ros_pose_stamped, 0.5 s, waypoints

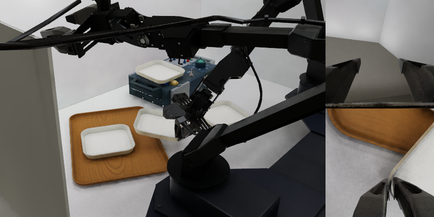R 221 94 54, 45 7 -89, 88 -18 43, 3. L 302 382 414, 96 27 -8, -28 94 -19, 68. Camera -327 742 604, 61 -64 -48, -72 -69 0
right_pose: {position: {x: 0.2215, y: 0.0937, z: 0.0545}, orientation: {x: 0.742, y: 0.628, z: 0.200, w: 0.123}}
right_gripper: {position: 0.0033}
left_pose: {position: {x: 0.3017, y: 0.3822, z: 0.4136}, orientation: {x: -0.168, y: 0.715, z: 0.028, w: 0.678}}
left_gripper: {position: 0.0680}

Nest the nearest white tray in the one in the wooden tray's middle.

right_pose: {position: {x: 0.2832, y: 0.1581, z: 0.0786}, orientation: {x: 0.648, y: 0.734, z: 0.163, w: 0.119}}
right_gripper: {position: 0.0000}
left_pose: {position: {x: 0.3016, y: 0.3824, z: 0.4137}, orientation: {x: -0.168, y: 0.714, z: 0.028, w: 0.679}}
